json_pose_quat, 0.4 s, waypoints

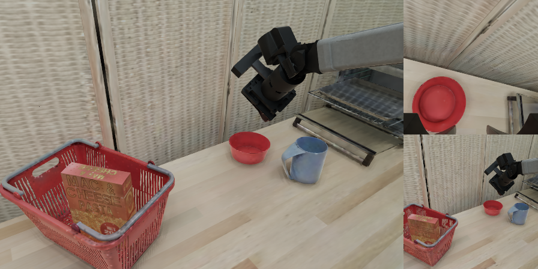R 480 -68 151, 69 -27 -67, 9 -89 45, 43. Camera 4 465 497, 72 -47 -51, -55 -84 1
{"arm": {"position": [0.480, -0.068, 0.151], "rotation": [0.201, 0.905, 0.129, 0.353], "gripper": 0.043}}

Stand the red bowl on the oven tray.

{"arm": {"position": [0.516, 0.024, 0.106], "rotation": [0.071, 0.919, 0.126, 0.367], "gripper": 0.044}}
